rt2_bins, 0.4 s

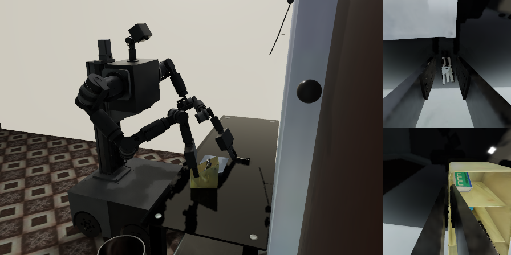R 453 -242 80, 20 8 -98, -33 94 0, 2. L 560 138 24, 50 -1 -86, 2 100 0, 28. Camera 850 -1415 775, -32 88 -34, 94 34 0

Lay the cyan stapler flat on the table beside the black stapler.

0 128 128 128 128 128 128 255 124 126 139 128 127 128 159
